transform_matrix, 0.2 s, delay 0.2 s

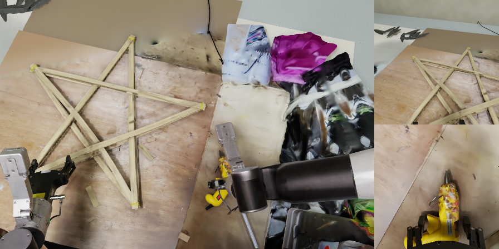R 342 -176 24, 30 -3 -95, -6 -100 1, 66. L 466 226 178, 81 -13 -57, -17 -99 -2, 69. Camera 169 -12 987, 35 -10 -93, -28 -96 0
right matrix: 0.952 -0.060 0.299 0.342 -0.055 -0.998 -0.026 -0.176 0.300 0.009 -0.954 0.024; gripper: 0.066
left matrix: 0.559 -0.167 0.812 0.466 -0.109 -0.986 -0.128 0.226 0.822 -0.017 -0.569 0.178; gripper: 0.069

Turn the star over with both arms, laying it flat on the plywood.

right matrix: 0.946 -0.106 0.306 0.346 -0.148 -0.982 0.118 -0.218 0.288 -0.157 -0.945 0.106; gripper: 0.046
